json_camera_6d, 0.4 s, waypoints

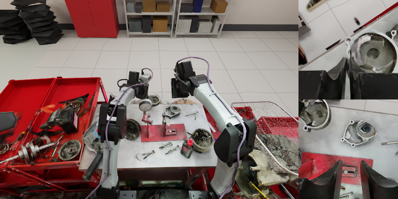R 146 -21 812, -13 2 99, 99 -5 13, 28. L -16 -18 975, 50 0 86, 83 28 -48, 5. Camera 829, 0 -65 -76
{"right": {"position": [0.146, -0.021, 0.812], "rotation": [-0.052, -0.999, 0.014, 0.990, -0.050, 0.131], "gripper": 0.028}, "left": {"position": [-0.016, -0.018, 0.975], "rotation": [0.244, -0.960, -0.138, 0.829, 0.281, -0.484], "gripper": 0.005}}

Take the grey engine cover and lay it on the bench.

{"right": {"position": [0.185, 0.014, 0.762], "rotation": [-0.100, -0.993, 0.066, 0.981, -0.087, 0.176], "gripper": 0.028}, "left": {"position": [-0.024, 0.014, 0.980], "rotation": [0.328, -0.922, -0.204, 0.740, 0.385, -0.552], "gripper": 0.000}}
